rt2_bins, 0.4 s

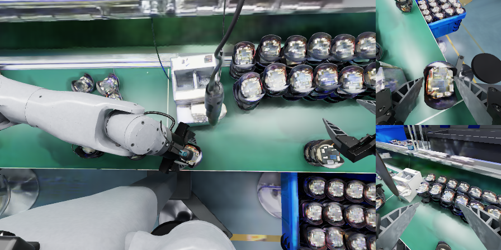R 243 -505 271, 70 38 -61, 48 -88 -1, 82. L 153 -165 84, -19 -45 -87, -92 40 -1, 63. Camera 155 -203 749, 13 6 -99, 1 -100 -6

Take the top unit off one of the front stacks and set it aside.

0 128 128 128 128 128 128 2 125 91 119 128 127 180 187
